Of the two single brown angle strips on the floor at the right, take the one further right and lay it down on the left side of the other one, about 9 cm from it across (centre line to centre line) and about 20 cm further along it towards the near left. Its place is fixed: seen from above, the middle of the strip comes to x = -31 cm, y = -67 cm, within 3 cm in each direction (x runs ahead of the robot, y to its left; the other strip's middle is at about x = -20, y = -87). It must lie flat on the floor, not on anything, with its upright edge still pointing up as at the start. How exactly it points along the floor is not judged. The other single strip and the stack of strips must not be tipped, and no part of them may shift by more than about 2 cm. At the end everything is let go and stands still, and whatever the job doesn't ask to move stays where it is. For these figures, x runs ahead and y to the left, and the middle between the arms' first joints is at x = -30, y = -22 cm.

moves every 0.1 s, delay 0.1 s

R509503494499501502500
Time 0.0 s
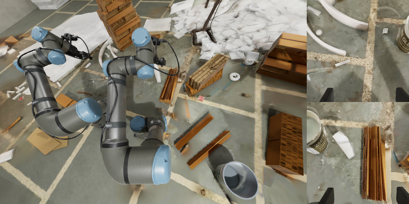C561 R490636395512589544596500473088 L353636431513588545596499474087

R517505488498502503500
R529509479496503506500
R534510474495504507500
R543514466494505509500
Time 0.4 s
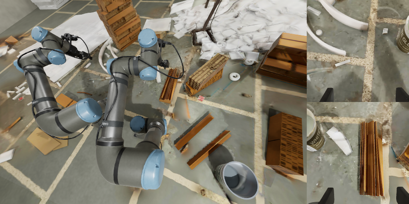C561 R498639388508591540595505470088 L353636431513588545596499474087

R547516461494505509500
R551519455493506511500
R552520453493506511500
R552522450492507512500
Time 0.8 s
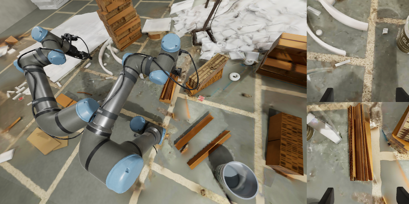C561 R516646373499595532592514462088 L353636431513588545596499474087

R551523450492506511500
R548524448492506512500
R547525448493506512500
R545526446493507512495
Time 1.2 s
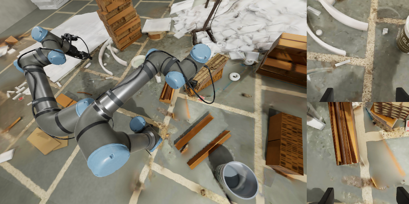C561 R533654354487596523586523454088 L353636431513588545596499474087

R544527445492507511495
R541529444492506511489
R540530444492506511493
R538531443493506512487
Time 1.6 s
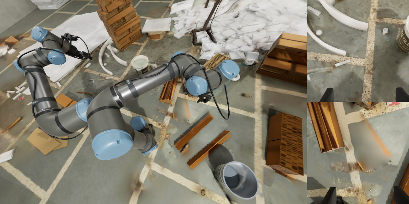C561 R548665334474595515578530445076 L353636431513588545596499474087

R537531443492506512493
R535533442492506512487
R534534442492506511494
R532536441493507511488
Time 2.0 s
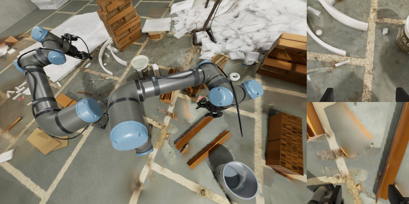C561 R561676314462592509568535436063 L353636431513588545596499474087

R531537442493507512494
R528539442492507512488
R527540442492506512494
R523541445493505510495
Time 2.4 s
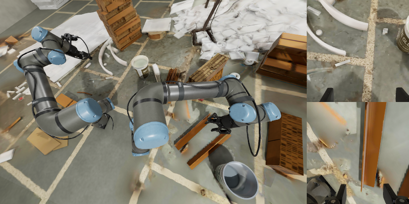C561 R571690293449586504557537427050 L353636431513588545596499474087

R521541449495504508500
R516537458497502504500
R514533464
R510527474
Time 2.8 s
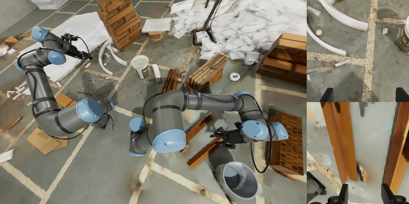C561 R578703277443582502552538423051 L353636431513588545596499474087

R508523479
R504513489
R502505494
hold
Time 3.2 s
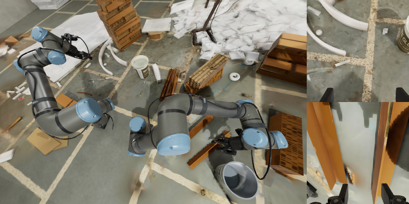C561 R579709271443582502552538423051 L353636431513588545596499474087

hold
R502508499
R504515497
R505525497
R504528497
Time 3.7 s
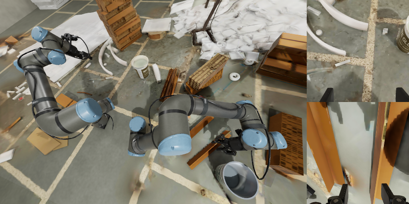C561 R581713271444583502552537423051 L353636431513588545596499474087

R502532498
R501533498
R499532499500499500495
R499529501500499500495
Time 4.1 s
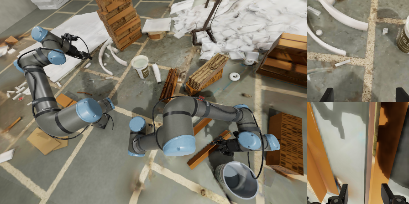C561 R582724270444583502552537423051 L353636431513588545596499474087

R498523502500500500485
R498520503500500501490
R498515503500500501485
R498512503500500500495
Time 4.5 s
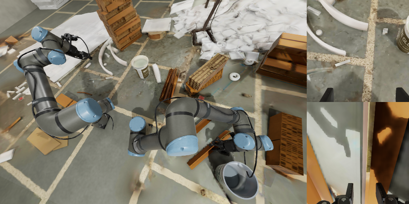C561 R581732271443582502552538424036 L353636431513588545596499474087

R498507502500500500465
R498504501500500500470
R500501501500500500470
R500501501500500500483
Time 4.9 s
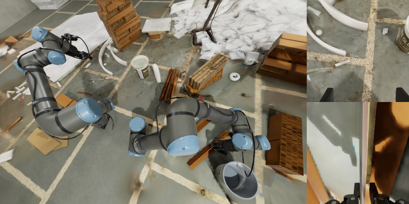C561 R580733271443582502552538424006 L353636431513588545596499474087

R500501501500500500495
hold
R500495501
R500489501
R499479501
R500471501
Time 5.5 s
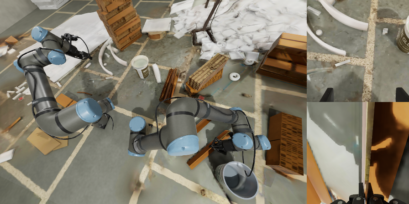C561 R580731271443582502552538424005 L353636431513588545596499474087

R499466503
R498463505
R497467507
R497471507
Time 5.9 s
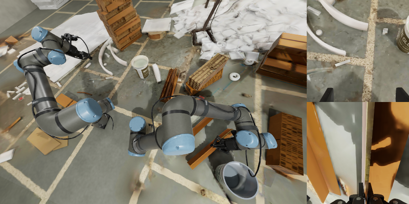C561 R579719273443582502552538424005 L353636431513588545596499474087

R498484505
R500491502
R501498500
R501498500
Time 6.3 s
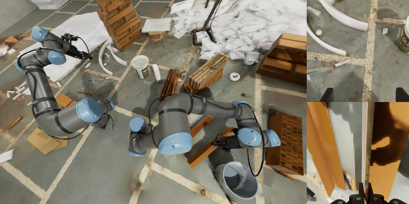C561 R579715274443582502552538424005 L353636431513588545596499474087

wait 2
R492497505
R485496510
R475495516
R473496517500499500496
R467495520
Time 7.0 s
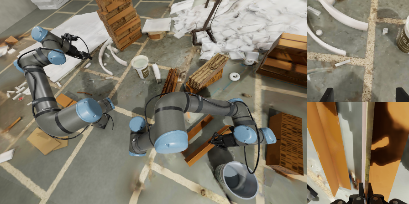C561 R572714278443582501553538424005 L353636431513588545596499474087

R464495522
R457495525500499500496
R453496526500498500496
R448497526
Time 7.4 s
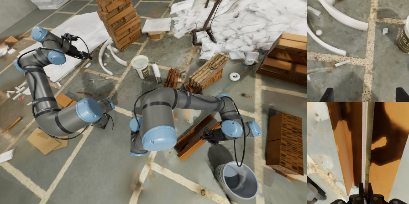C561 R557712287443582500554538425005 L353636431513588545596499474087

R445498526500498500496
R441501524
R440504523500498500496
R440509518
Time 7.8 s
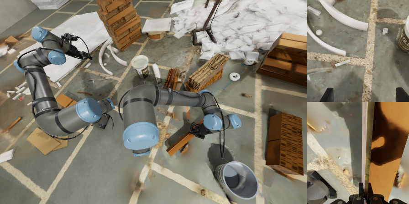C561 R537712296443582499555538426005 L353636431513588545596499474087

R441512514500498500496
R445517506
R450520501
R459523495
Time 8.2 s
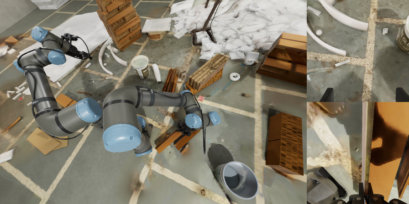C561 R517717299443582498557538427005 L353636431513588545596499474087

R464524492
R473524489
R478524487
R485521488
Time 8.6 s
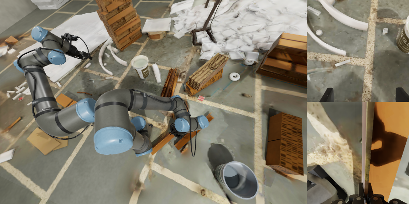C561 R506726296443582499557538427005 L353636431513588545596499474087

R487519489
R492515492
R494513494
R497509497
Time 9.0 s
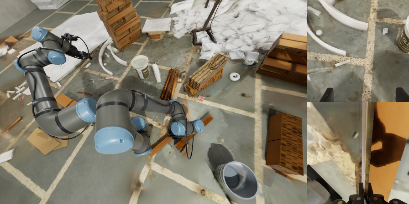C561 R503731293443582499557538427005 L353636431513588545596499474087

R497507498
R499503499
R499502499
hold
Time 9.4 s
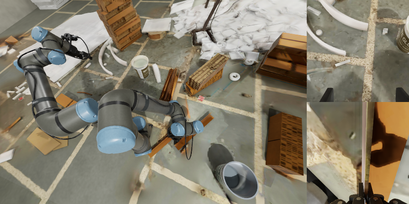C561 R502733292443582499557538427005 L353636431513588545596499474087

hold
R500500499500500500526
R500500500500500500526
R500499500500500500525
